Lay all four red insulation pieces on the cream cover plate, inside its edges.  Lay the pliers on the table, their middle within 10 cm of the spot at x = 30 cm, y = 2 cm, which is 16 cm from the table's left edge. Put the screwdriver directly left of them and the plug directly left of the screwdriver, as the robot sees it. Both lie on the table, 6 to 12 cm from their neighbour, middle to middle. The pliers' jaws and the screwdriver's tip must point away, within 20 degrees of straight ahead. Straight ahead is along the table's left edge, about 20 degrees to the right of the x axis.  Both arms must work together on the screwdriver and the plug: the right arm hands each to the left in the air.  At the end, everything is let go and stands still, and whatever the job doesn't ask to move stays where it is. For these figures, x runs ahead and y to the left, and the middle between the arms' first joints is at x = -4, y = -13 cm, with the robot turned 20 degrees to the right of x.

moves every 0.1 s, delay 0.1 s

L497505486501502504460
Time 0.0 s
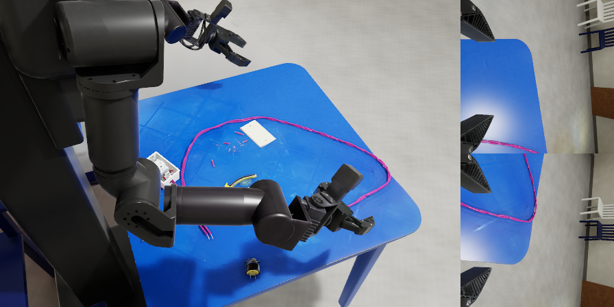C550 R584715394565558549560501420103e460650360 L522717548581558509511499401103e408651489

L494510472501504508460
L495509470501504507460e485497504
L495510470501504507465e483496509
L491513468502506509480
L494511469501505508489
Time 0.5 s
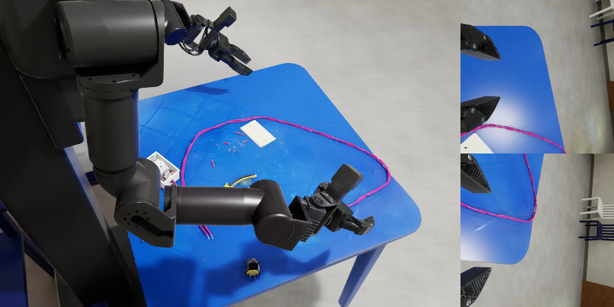C550 R584715394565558549560501420103e460650360 L519722536574567506506502400054e404651489

L494510470501505508500e492497508
L494511467502506509500e493497512
L494509475502505507500
L495509474501505508500
L493512470502506510500e504499509
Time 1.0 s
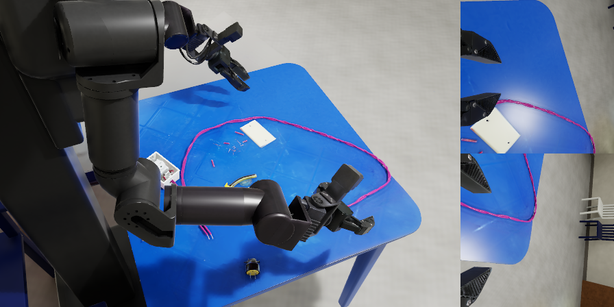C550 R584715394565558549560501420103e460650360 L516728521563578502497505400047e402650491

L500505477501505506500e503499511
L499505480502505507500
L497508476502505510500
L499508469502507510500
L500507472502507510500
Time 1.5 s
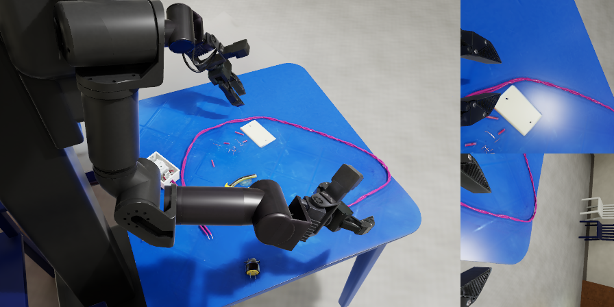C550 R584715394565558549560501420103e460650360 L512734508548588499487506401047e406650494

L500508475502507511500e524500511
L501508478502507511500e527500512
L502506483503507510500
L502506485502506510500
L503503490501504506500
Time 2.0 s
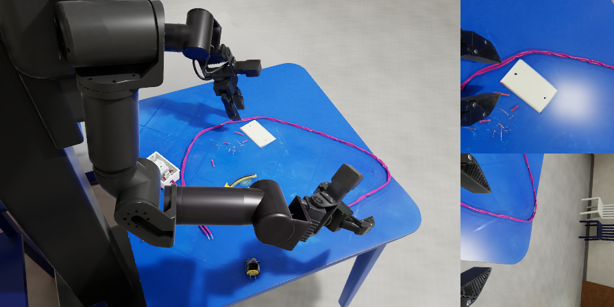C550 R584715394565558549560501420103e460650360 L509739496529596497474505403047e417650497

L504501494502504505500
L500504493502505508500
L502503492501504506500
L504502496501504506500
L501504496501504508500
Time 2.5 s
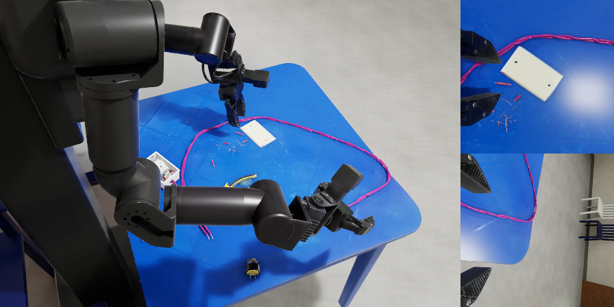C550 R584715394565558549560501420103e460650360 L509741491516599497467503406047e428649498

L503502496502504507500
L504502496502505508500
L502504496502506509500
L505501500502504506500
L505499501
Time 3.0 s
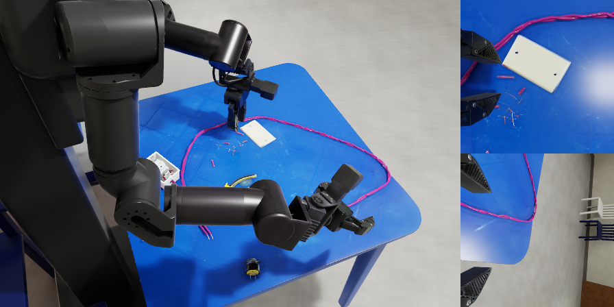C550 R584715394565558549560501420103e460650360 L508744489501600499459500409047e440647498

L503499501
hold
hold
hold
L499506499500500500468
L499513499500499500468
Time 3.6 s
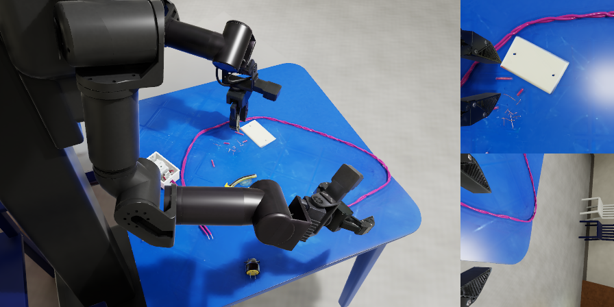C550 R584715394565558549560501420103e460650360 L509744489500600500458500409043e443646498

L498515500500498500476
L497515499500498501492
L497513499
L498510499
L500506500
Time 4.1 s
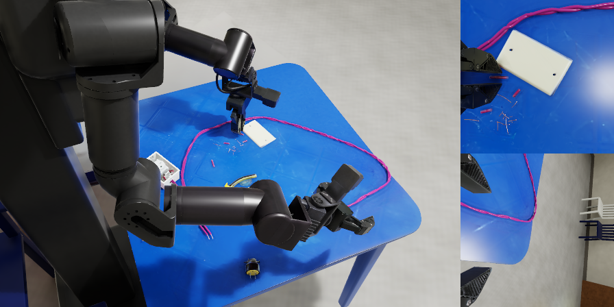C550 R584715394565558549560501420103e460650360 L509751489499600500460500408016e444646495

L499504500
L500502500500500500485e501499505
L501501501500500500485e501499505
L502499505501500499492
L501500503
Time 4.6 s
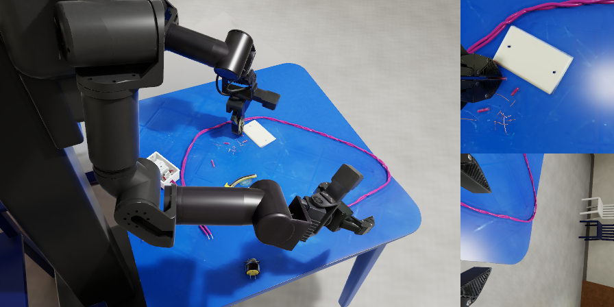C550 R584715394565558549560501420103e460650360 L509752488499600500460499408003e445646495

L499500502
L498501502
L502493502
L505484503500498500498
L511484505500497500498
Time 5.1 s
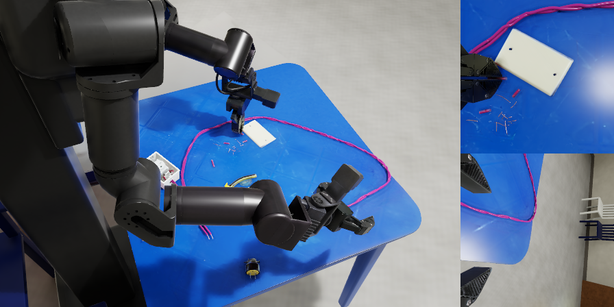C550 R584715394565558549560501420103e460650360 L508751489499600500461500408003e445646496

L517487506500497499498
L517491505500497499498
L514495503499497499498
L510497502
L509498502500498500498
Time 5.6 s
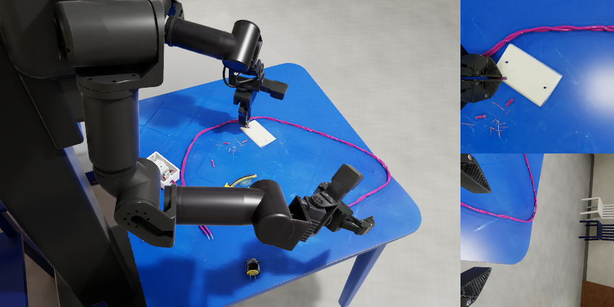C550 R584715394565558549560501420103e460650360 L514746492500600500465500406003e449644496

L509498501e511494503
L509498501499498500498e510494504
L510497507501497499498
L509498505500497499498
L507499500
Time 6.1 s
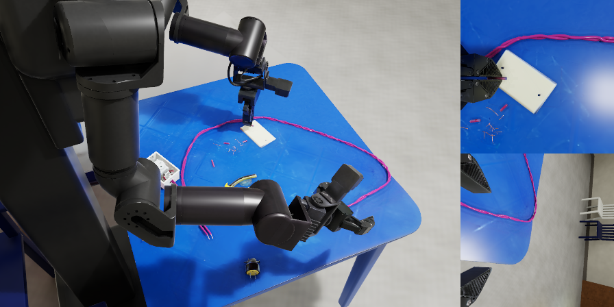C550 R584715394565558549560501420103e460650360 L517746493499600500469500405003e453642496

L504499500
L502499498
L502499498
L502499499
L501499499
hold
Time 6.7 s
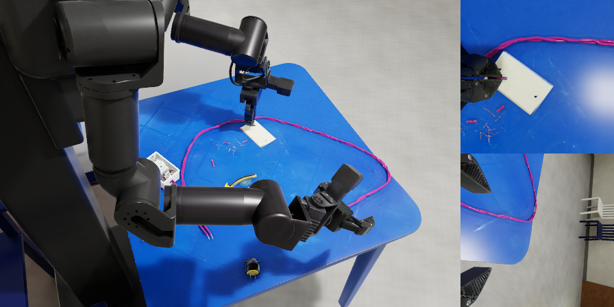C550 R584715394565558549560501420103e460650360 L519746494500600500470500405003e454641496

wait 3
L500506500
L500512500501499500498
L499512500
L500509499
L501506502
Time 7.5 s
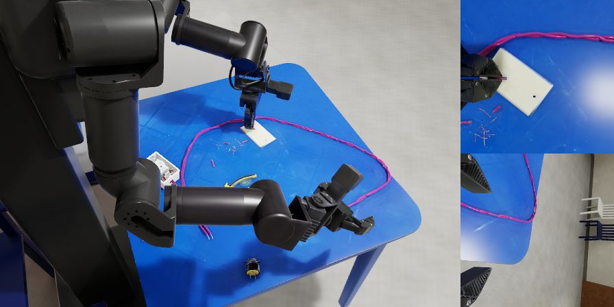C550 R584715394565558549560501420103e460650360 L518750493500600500470500404003e455641494

L501504502e506495504
L502501502500500500515e506495506
L502499507501501500515
L496492501501500500512
L491486495501499500505
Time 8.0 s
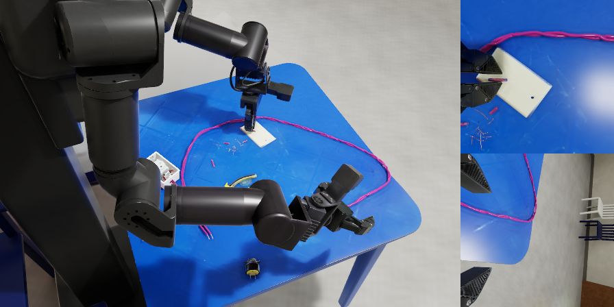C550 R584715394565558549560501420103e460650360 L519750493500600500471500404014e456640495

L484488487500498500500
L476493483500497500500
L474498481499496501500
L474501482499496501500e478510496
L478501484500496500500e480509495
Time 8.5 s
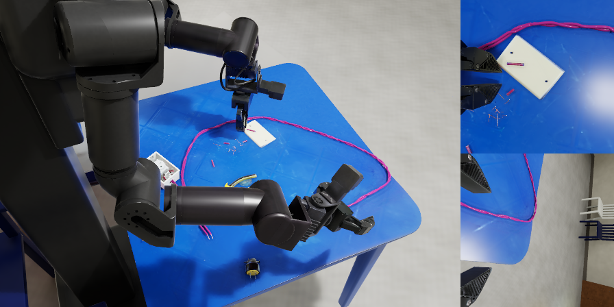C550 R584715394565558549560501420103e460650360 L511745486500600500475500403017e446645494

L481501488500496500500
L486503491
L489503491499498501500
L490501493500497500500
L490501493
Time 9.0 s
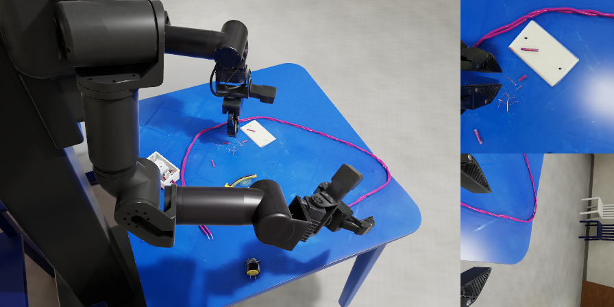C550 R584715394565558549560501420103e460650360 L504745481500600500481500402017e439648491

L490502493500498501500
L492502495e496501502
L493501498501497500500
L494501500
L493502496500498501500
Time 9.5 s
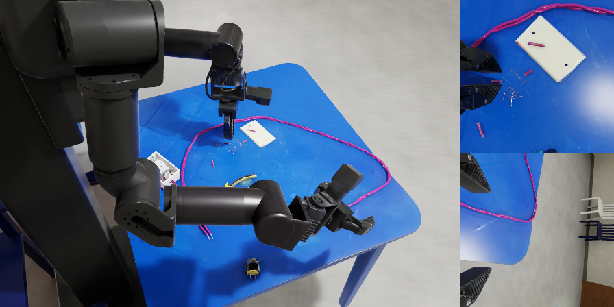C550 R584715394565558549560501420103e460650360 L501746479500600500485500401017e436649490

L494502495500498501500
L494502497
L495501498
L497500500
L499501502
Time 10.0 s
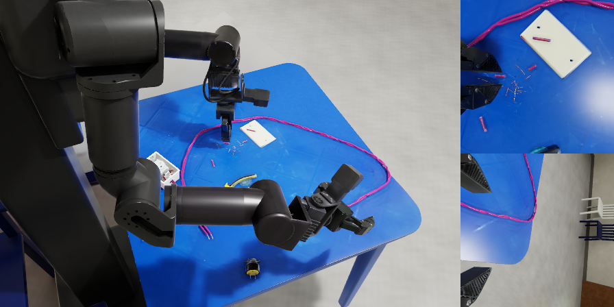C550 R584715394565558549560501420103e460650360 L499746477500600500487500401017e435650489

hold
hold
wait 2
L500507501
L500514502
L498514502500501500500
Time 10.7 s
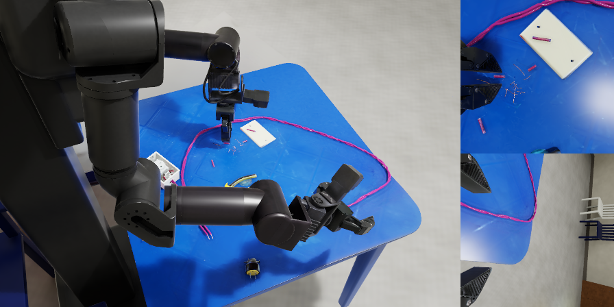C550 R584715394565558549560501420103e460650360 L499748477500600500487500401017e435650490

L499511502
L500507502e505497511
L500505501e505497512
L501502507501501500483
L499501503501501500483
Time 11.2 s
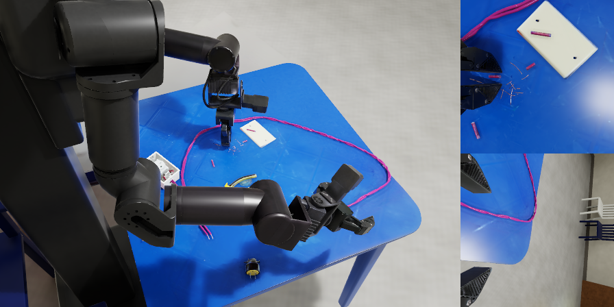C550 R584715394565558549560501420103e460650360 L499752477500600500486500401014e436649493

L500500500500500500490
hold
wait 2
L508491502500498500498
L515483505500497500498
L527483507500495498498
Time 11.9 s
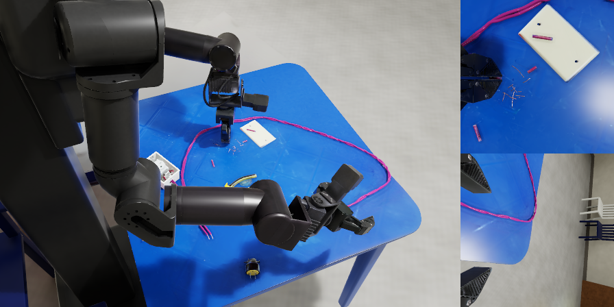C550 R584715394565558549560501420103e460650360 L499751478499600500488500401003e438648493

L532488508500493498498
L530493508500492499498e525490505
L529494509500492498498e525489508
L525496514501493499498
L522497510500493499498
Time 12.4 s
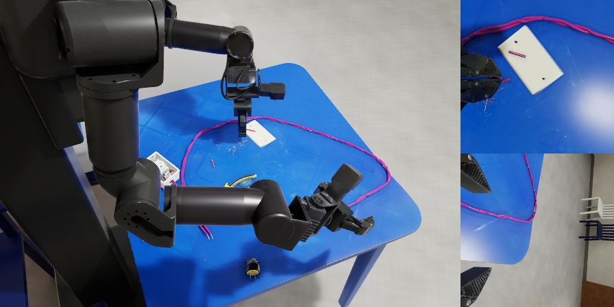C550 R584715394565558549560501420103e460650360 L513746482501600500500500400003e448645494

L515497504500496499498
L512498504500496499498
L512500504500495499498e511492507
L511499504501495500498e511492509
L508499510502496500498
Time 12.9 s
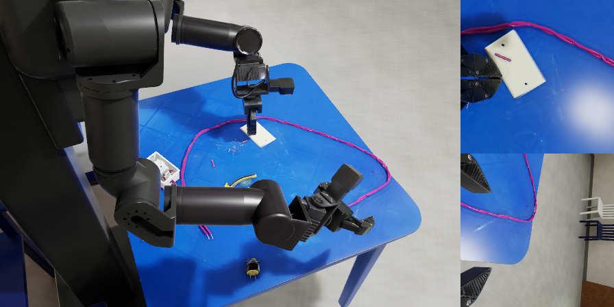C550 R584715394565558549560501420103e460650360 L520746483503600499510498401003e453642494

L509499506501496499498
L507500503500495499498
L505500501500497500498
L505500501500496500498e505495507
L508499502500495499498e505495507
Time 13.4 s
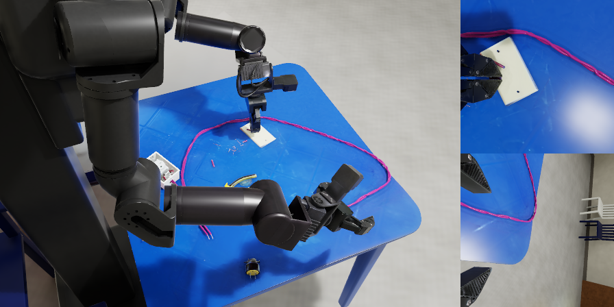C550 R584715394565558549560501420103e460650360 L523746484503600499517499402003e456640495

L504500509502497500498
L502500504
hold
L502499500
hold
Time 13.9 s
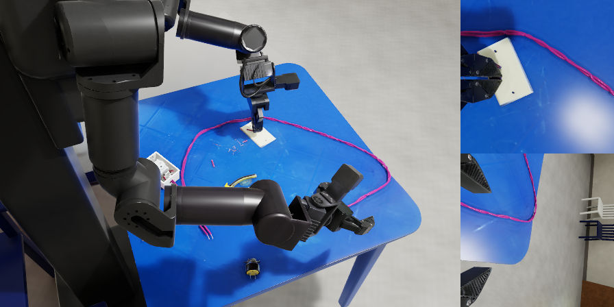C550 R584715394565558549560501420103e460650360 L525746486504600501521500402003e458639496

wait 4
L500505500
L501511500
L500512499
L500509499
L500506500
L500504501e502497505
